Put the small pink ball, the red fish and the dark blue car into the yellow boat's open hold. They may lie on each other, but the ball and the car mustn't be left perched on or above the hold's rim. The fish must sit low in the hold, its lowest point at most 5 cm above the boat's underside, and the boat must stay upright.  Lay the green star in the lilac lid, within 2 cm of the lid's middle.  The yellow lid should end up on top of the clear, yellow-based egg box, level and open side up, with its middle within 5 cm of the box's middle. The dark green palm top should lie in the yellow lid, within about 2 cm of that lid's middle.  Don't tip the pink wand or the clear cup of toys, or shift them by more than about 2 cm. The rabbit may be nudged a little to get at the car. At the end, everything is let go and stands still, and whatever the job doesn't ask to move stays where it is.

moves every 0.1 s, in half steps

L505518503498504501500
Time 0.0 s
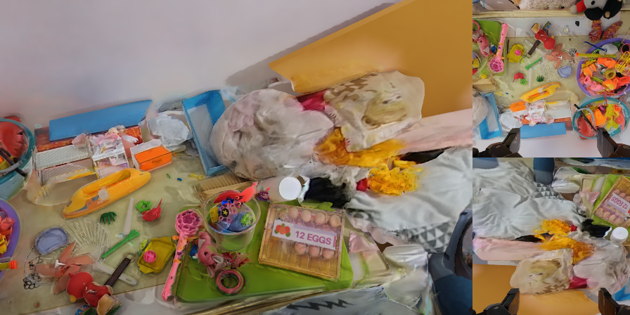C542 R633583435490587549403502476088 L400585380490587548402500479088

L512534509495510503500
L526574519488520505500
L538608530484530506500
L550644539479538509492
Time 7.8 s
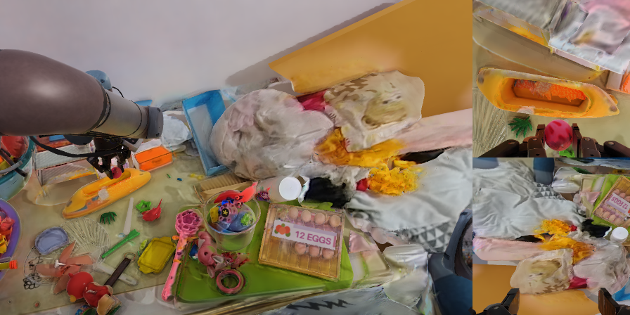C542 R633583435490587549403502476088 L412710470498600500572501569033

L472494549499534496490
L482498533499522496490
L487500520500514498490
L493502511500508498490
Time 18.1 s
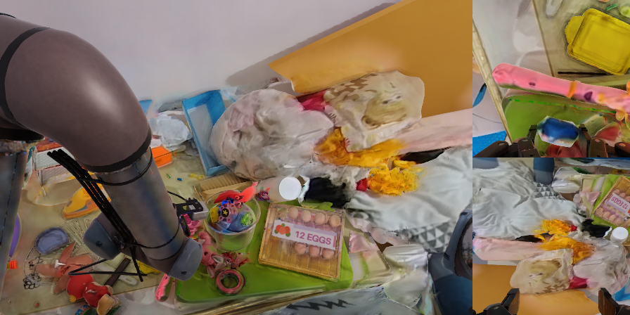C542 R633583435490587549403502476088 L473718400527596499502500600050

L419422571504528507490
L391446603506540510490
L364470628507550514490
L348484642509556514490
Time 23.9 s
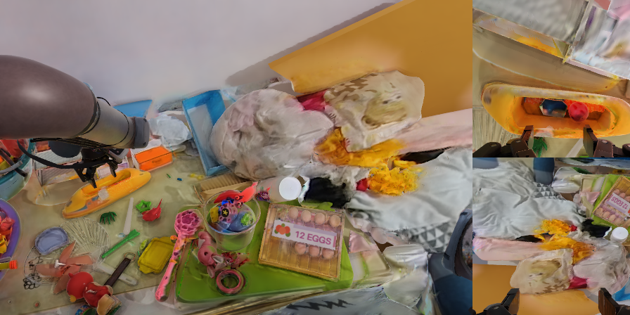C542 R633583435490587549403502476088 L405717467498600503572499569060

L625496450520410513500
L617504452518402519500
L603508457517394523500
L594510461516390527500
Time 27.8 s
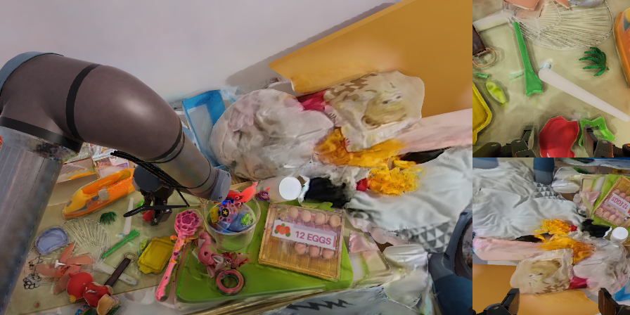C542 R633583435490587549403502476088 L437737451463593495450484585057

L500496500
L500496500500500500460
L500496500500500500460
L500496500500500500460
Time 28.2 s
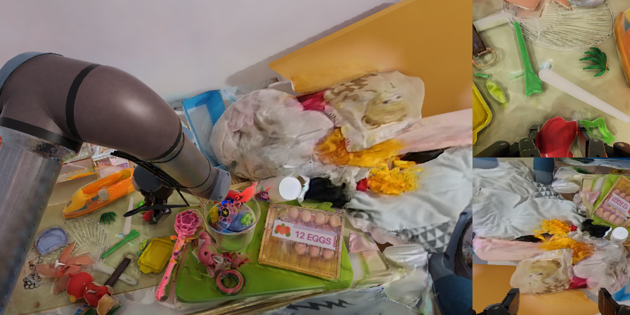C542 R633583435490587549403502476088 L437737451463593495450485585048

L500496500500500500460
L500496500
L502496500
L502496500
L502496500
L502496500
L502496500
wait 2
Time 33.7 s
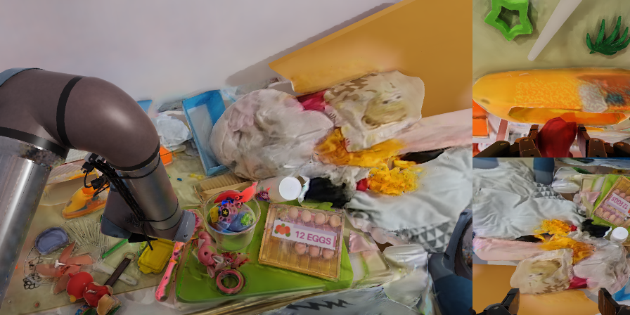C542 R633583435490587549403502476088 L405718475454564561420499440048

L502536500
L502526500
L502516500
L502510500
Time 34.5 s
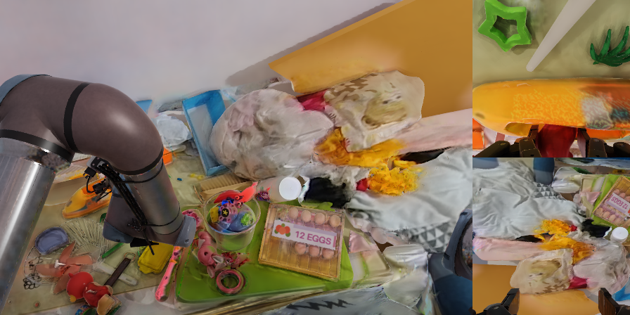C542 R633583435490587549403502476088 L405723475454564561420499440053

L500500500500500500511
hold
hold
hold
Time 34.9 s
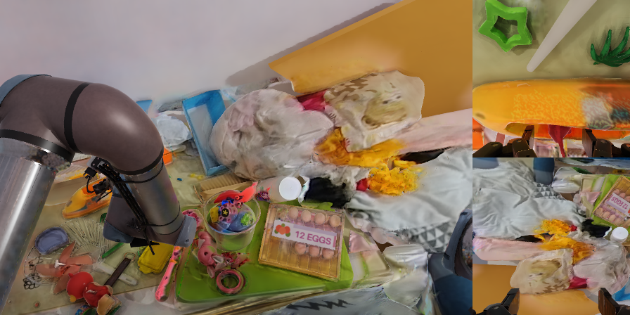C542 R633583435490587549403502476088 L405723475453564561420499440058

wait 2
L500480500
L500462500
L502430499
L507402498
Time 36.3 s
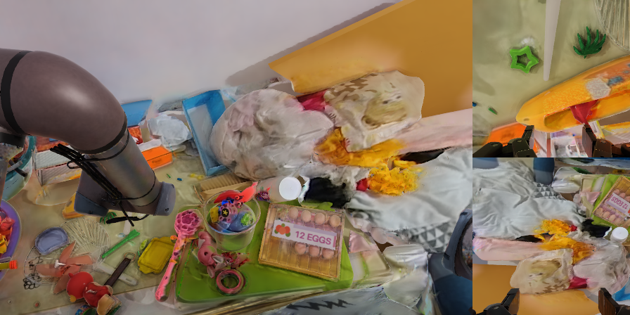C542 R633583435490587549403502476088 L417712471489584553401494488058

L552518480443598521500
L546516480444598526500
L544516482444598528500
L544518482444600528500
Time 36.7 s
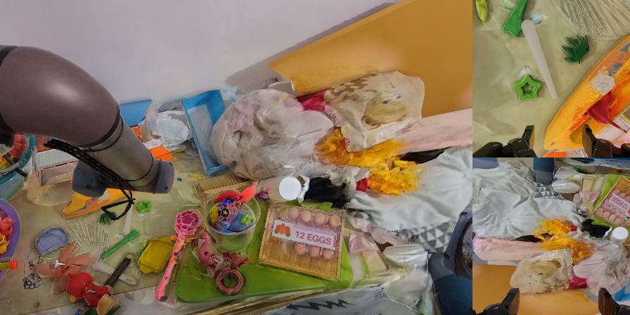C542 R633583435490587549403502476088 L422714469497593537404487526058

L544518480444600528500
L546520480444600528500
L546520480446596528500
L546524478446594528500
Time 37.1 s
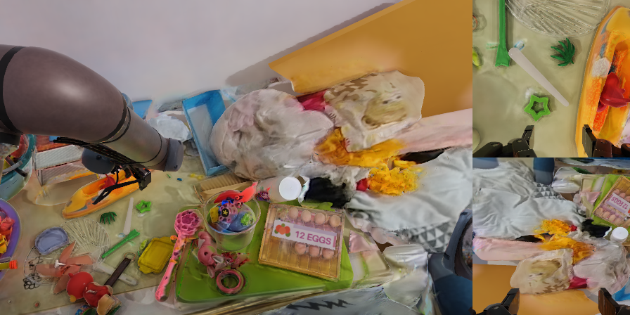C542 R633583435490587549403502476088 L428717466496599513429488569058

L540520481455580524500
L535518484460570521500
L526512488472552516500
L519510490479538511500
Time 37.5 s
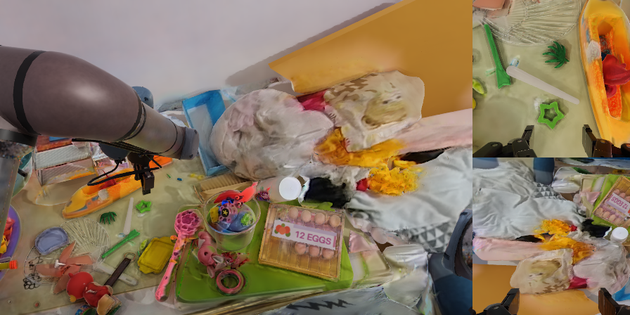C542 R633583435490587549403502476088 L432719464489599498453496588058

L514506493486526509500
L509504496490518506500
L505504497493510504500
L502502499496506501500
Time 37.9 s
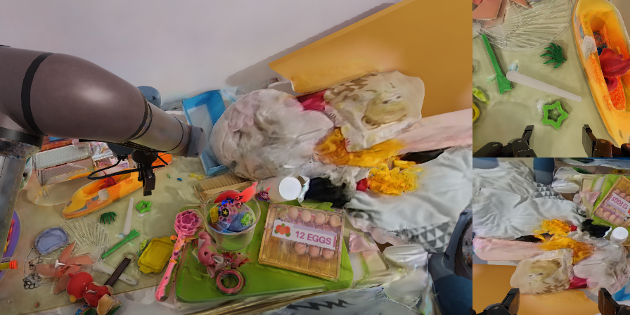C542 R633583435490587549403502476088 L434720464486599495461499592058

hold
hold
hold
hold
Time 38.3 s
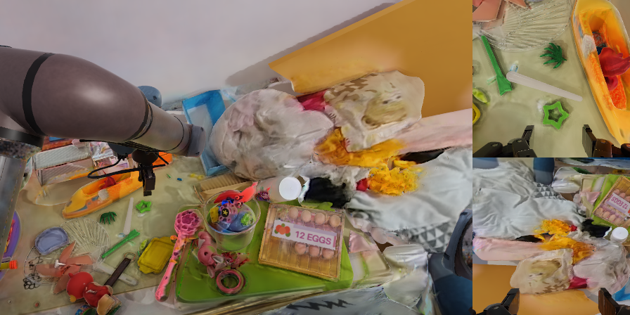C542 R633583435490587549403502476088 L434720464486599494462500593058

hold
L498516500
L496534499
L490558498
L488578497
L487586495
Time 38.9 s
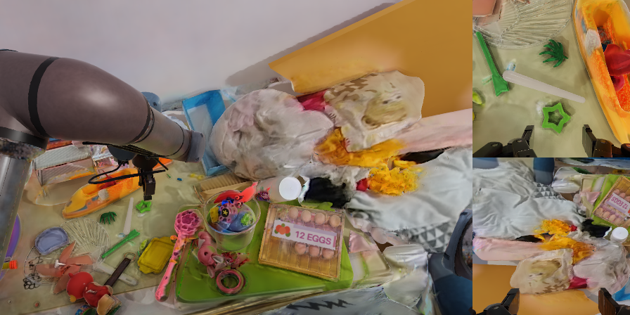C542 R633583435490587549403502476088 L433726463486599494462500593058

L487588495
L489574495
L490562498
L492544498
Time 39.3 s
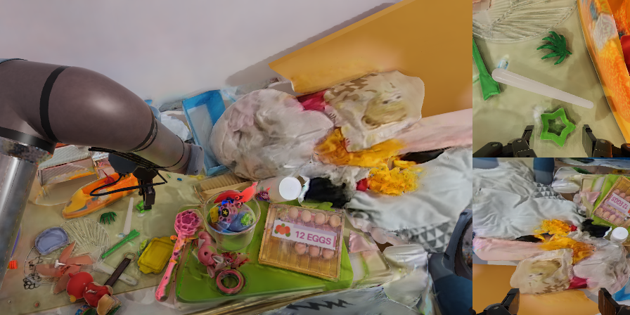C542 R633583435490587549403502476088 L432735463486599494462501593058

L494532499
L496520499
L496512501
L498506501502500500460
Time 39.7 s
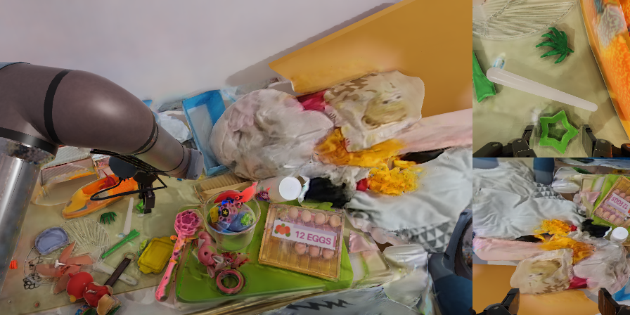C542 R633583435490587549403502476088 L431738462486599494462501593058

L498502501502500500460
L498498501501500502460
L498496500
L499496498500500502460
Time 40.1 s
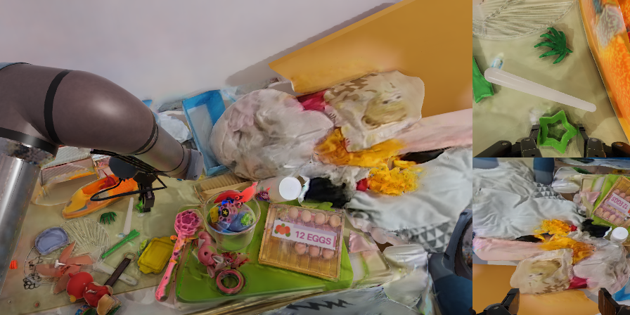C542 R633583435490587549403502476088 L431738463485599494462500593045

L500496498500500500460
L500496498500500500460
L500496500500500500460
hold
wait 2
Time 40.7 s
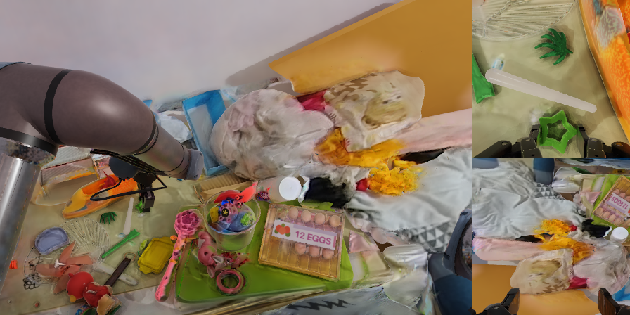C542 R633583435490587549403502476088 L431738463485599494462500593045

hold
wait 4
L497484503
L494466507
L484434508
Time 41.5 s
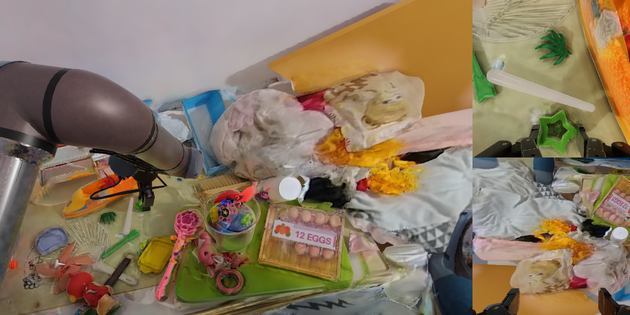C542 R633583435490587549403502476088 L431736463485599494462500593045

L472404512
L450392496
L429386481500504500490
L398404455
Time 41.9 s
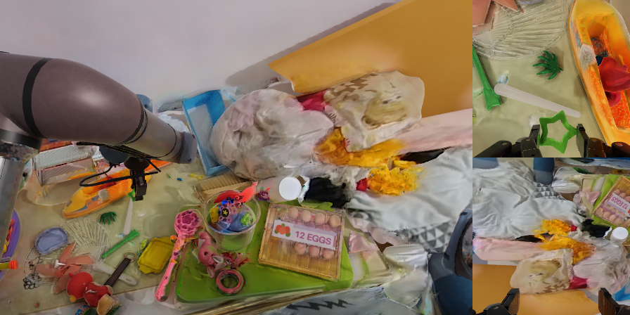C542 R633583435490587549403502476088 L426724463485599494463500593045

L374422433500506500490
L352448413500510498490
L337466401500512498490
L326484394500514498490
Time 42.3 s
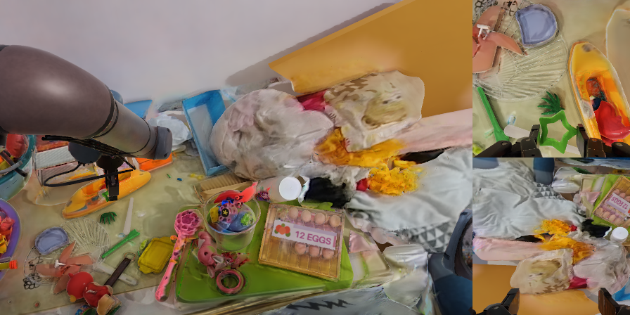C542 R633583435490587549403502476088 L409717454486599495466500594045

L321496389500514498490
L325504392500514498490
L330508393500512498490
L354510407500510498490
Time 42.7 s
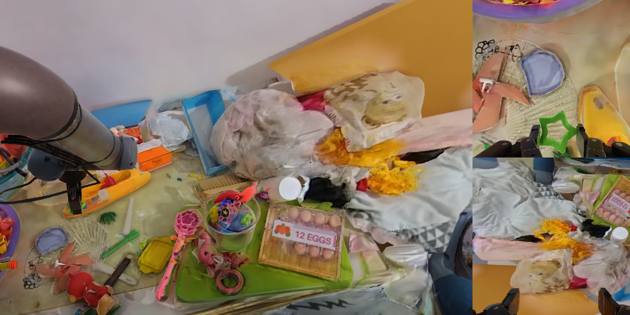C542 R633583435490587549403502476088 L391717442486599496471500596045

L377510421500508500490
L409508441500506500490
L432506457
L454504470
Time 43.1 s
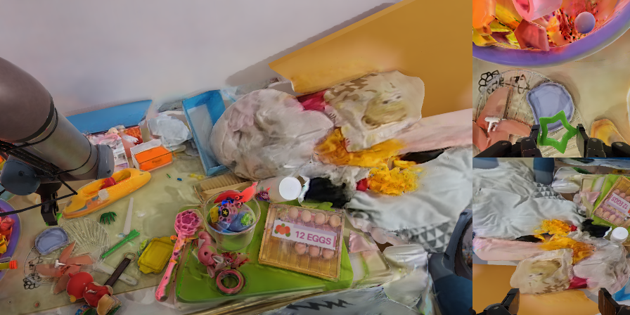C542 R633583435490587549403502476088 L376718433486599496474500597045

L468502480
L480502489
L487500493
L493500496
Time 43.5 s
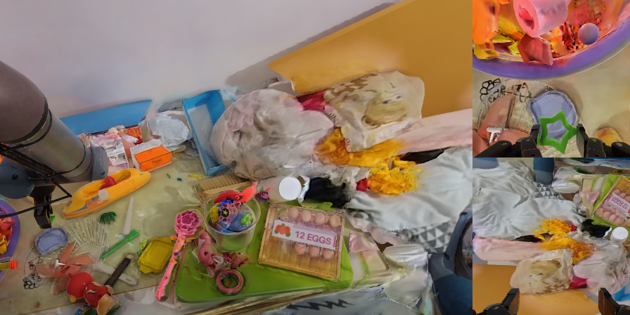C542 R633583435490587549403502476088 L373718431486599496475500597045

L496500499
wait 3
L498516500
L498532500
L498556500
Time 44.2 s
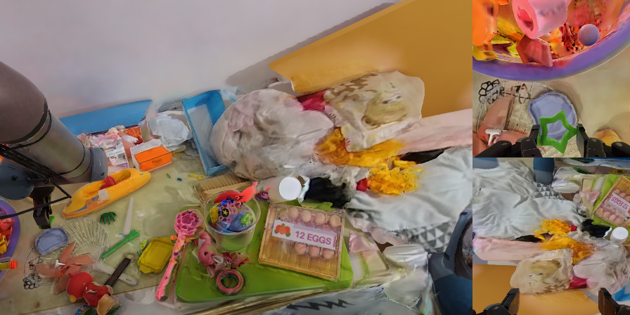C542 R633583435490587549403502476088 L373718431486599496475500597045

L497576497
L495582497
L492584498
L492572498
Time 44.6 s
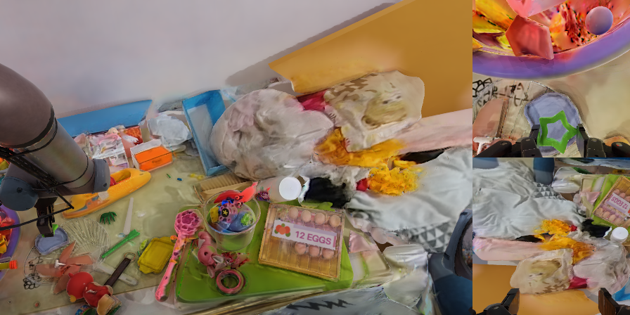C542 R633583435490587549403502476088 L372728431486599496475500597045

L494560499
L496544499
L497534497
L499522498
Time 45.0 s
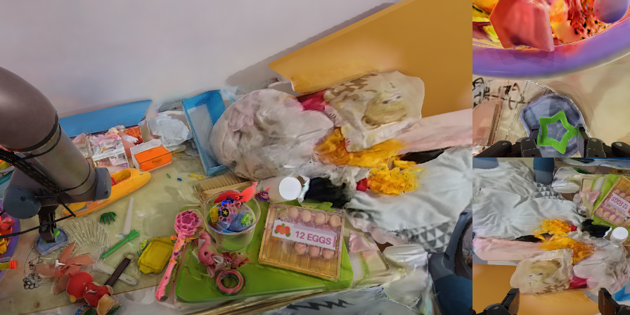C542 R633583435490587549403502476088 L371734431486599496475500597045

L499514498
L500508500500502500514
L500506500500502500511
L500504500500502500511
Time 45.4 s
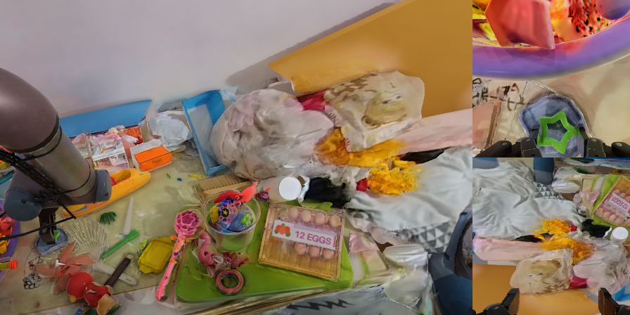C542 R633583435490587549403502476088 L371735431486599496475500597045

L500502500500500500511
L500500500500500500511
hold
hold
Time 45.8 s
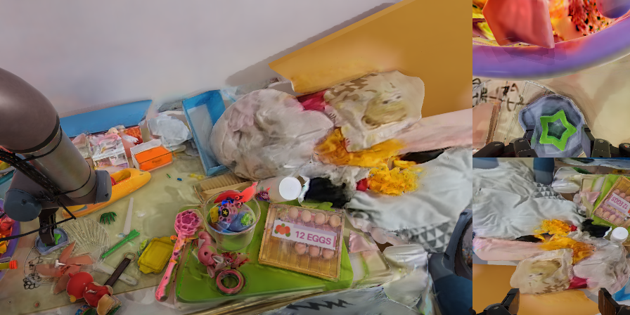C542 R633583435490587549403502476088 L371736431486599496475500597056

hold
L500478500
L500456500
L509426504
L517402508500502500500
L529410515499528498500
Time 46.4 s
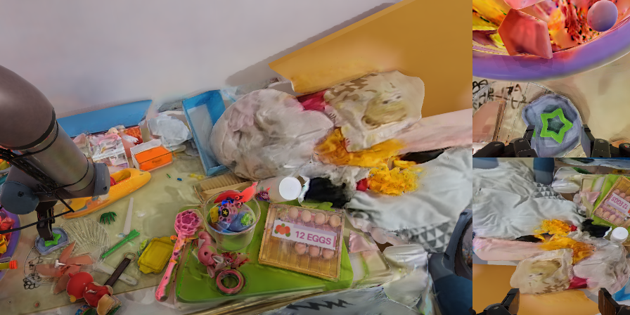C542 R633583435490587549403502476088 L371730431486599496475500597056

L542424522499552496500
L560450533498582491500
L576470543497602489500
L587484550497614489505
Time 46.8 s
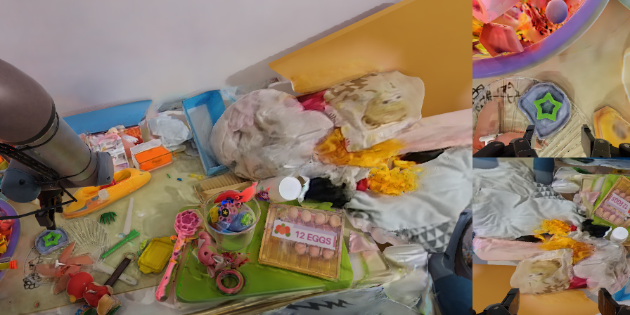C542 R633583435490587549403502476088 L378721435488599499504502600056

L596490554497622489505
L597494558497624487506
L597498556497626487506
L599504557497626489505
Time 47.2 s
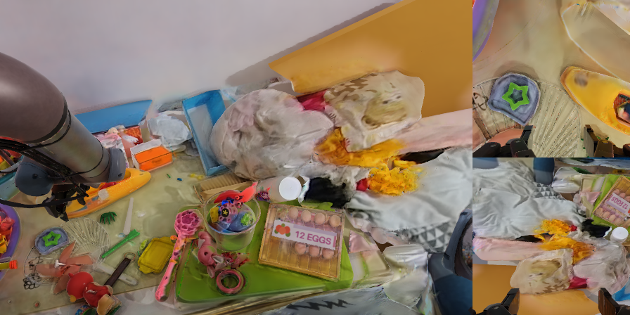C542 R633583435490587549403502476088 L389720441494600502553501585061

L602510555494624490500
L593512551494612492500
L583514547493598494500
L565512536495576495500
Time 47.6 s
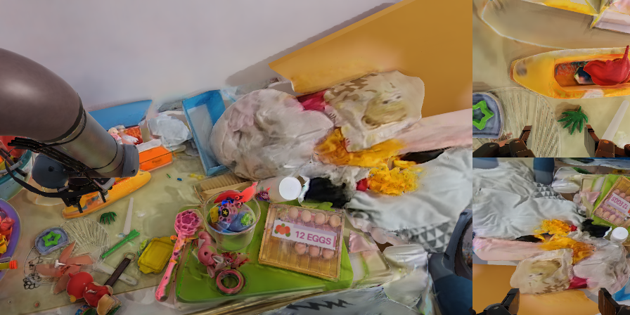C542 R633583435490587549403502476088 L400722448498600502586501552063

L551510527495558497500
L535508517497538497500
L524506510499526498500
L515504506499516498500
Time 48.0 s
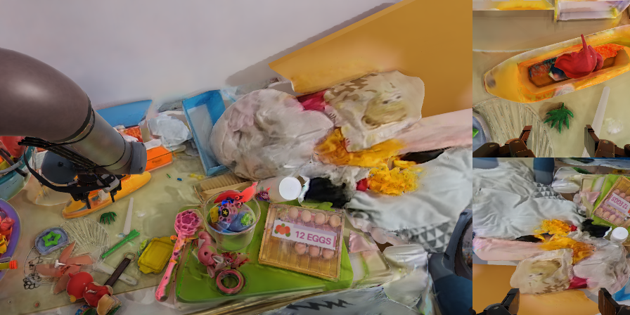C542 R633583435490587549403502476088 L405722450500600500594500534063

L509502504498510500500
L506502501
L504502501
hold
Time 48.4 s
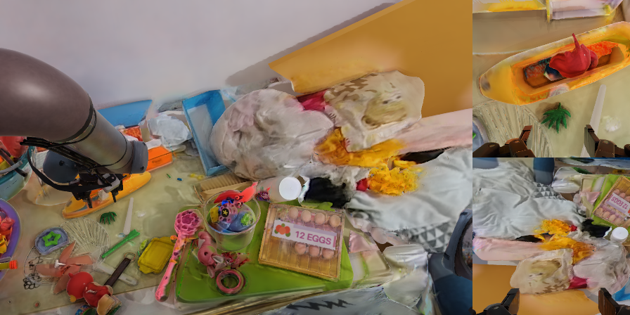C542 R633583435490587549403502476088 L405723451500600500595500531063

hold
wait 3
L500520500
L498542500502502500500
L498568501
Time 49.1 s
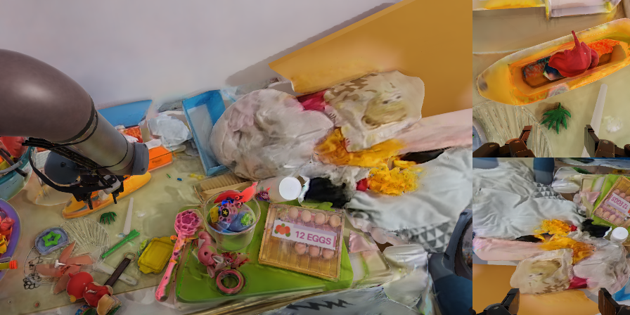C542 R633583435490587549403502476088 L406725451500600499595501531063

L498588501502506499500
L498586501
L498576501
L498558501
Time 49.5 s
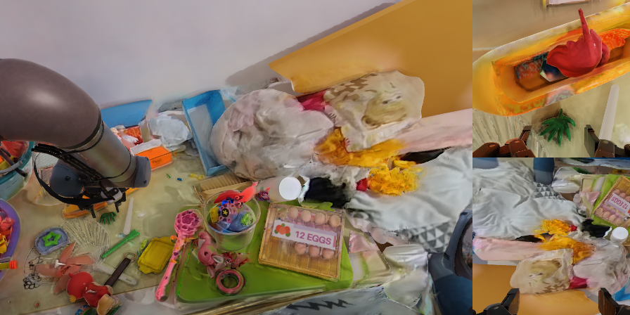C542 R633583435490587549403502476088 L405735451500600500596500529063

L500542502
L500526502
L500514502
L500508500500502500460
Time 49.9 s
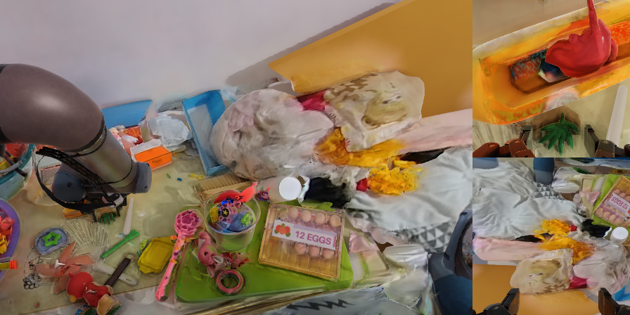C542 R633583435490587549403502476088 L405739451500600500596500528063

L500502500500502500460
L500498500500502500460
L500496500
L500494500500500500460
